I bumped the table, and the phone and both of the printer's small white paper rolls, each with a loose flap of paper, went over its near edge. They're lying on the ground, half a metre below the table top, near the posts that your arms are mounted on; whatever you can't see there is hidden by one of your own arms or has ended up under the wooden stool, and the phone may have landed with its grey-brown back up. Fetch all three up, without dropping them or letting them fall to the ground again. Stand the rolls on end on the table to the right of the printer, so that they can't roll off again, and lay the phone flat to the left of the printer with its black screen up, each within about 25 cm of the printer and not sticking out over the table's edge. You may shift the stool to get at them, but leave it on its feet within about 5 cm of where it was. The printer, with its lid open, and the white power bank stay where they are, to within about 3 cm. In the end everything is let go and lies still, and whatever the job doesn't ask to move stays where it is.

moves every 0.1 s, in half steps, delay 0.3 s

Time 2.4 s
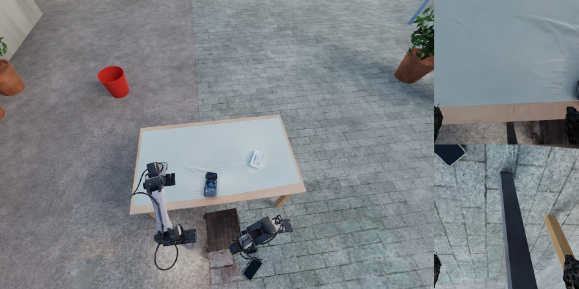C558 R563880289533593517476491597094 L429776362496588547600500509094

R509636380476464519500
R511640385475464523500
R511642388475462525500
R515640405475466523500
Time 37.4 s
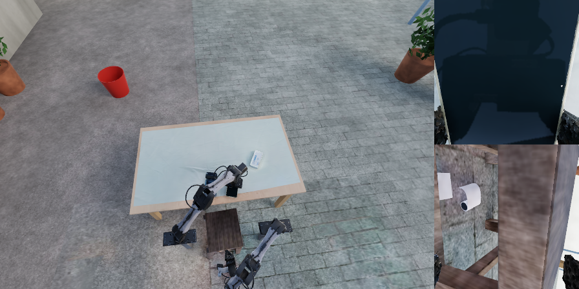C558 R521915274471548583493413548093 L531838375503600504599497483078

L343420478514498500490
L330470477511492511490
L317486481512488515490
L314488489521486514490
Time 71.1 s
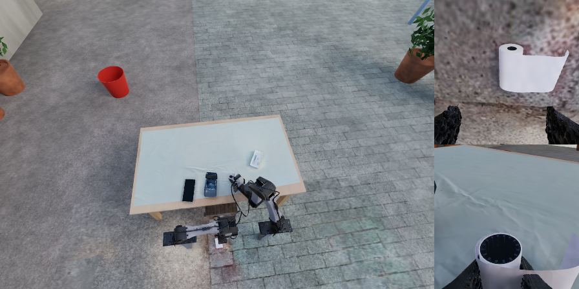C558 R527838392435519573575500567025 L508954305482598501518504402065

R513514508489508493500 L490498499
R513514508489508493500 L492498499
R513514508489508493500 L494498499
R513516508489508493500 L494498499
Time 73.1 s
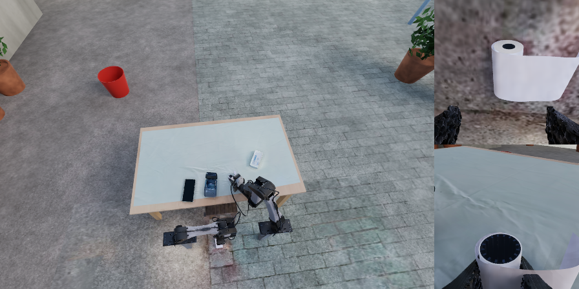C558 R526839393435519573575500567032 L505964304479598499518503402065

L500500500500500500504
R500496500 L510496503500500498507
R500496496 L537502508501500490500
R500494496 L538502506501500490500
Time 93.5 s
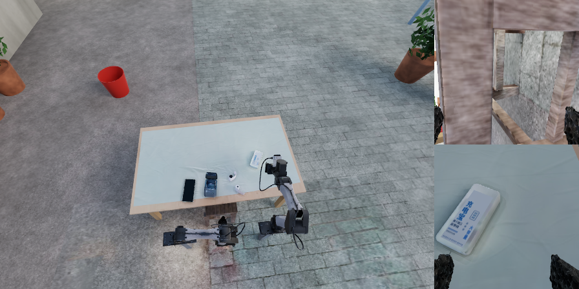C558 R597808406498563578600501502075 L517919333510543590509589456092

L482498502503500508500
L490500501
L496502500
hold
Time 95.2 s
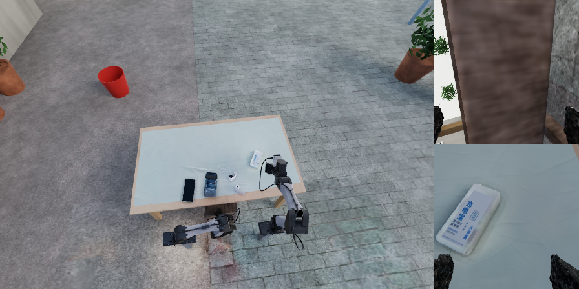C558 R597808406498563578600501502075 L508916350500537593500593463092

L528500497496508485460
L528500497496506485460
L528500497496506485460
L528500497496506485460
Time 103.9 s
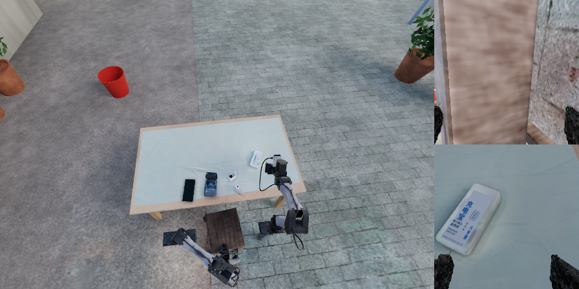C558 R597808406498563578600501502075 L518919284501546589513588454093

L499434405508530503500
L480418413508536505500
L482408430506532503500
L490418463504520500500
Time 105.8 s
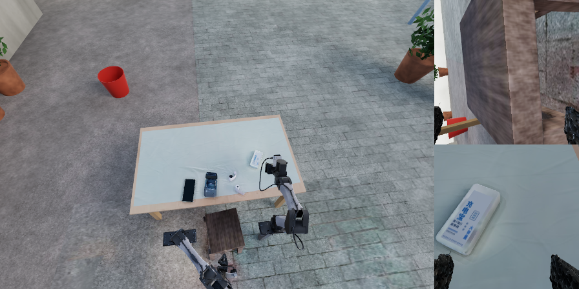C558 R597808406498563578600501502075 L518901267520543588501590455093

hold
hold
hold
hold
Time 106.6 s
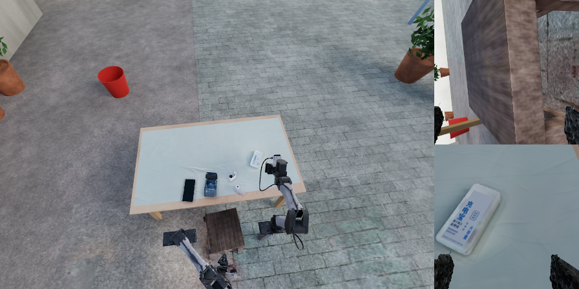C558 R597808406498563578600501502075 L517901267520543588500590456093

hold
hold
hold
hold
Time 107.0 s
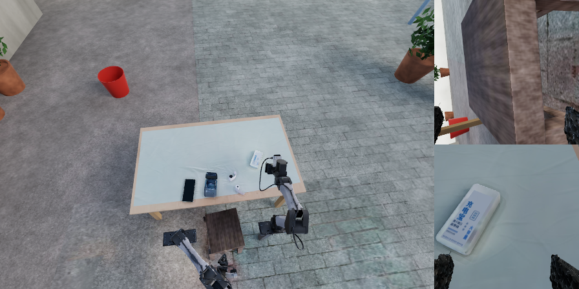C558 R597808406498563578600501502075 L517901267520543588500590456093

done
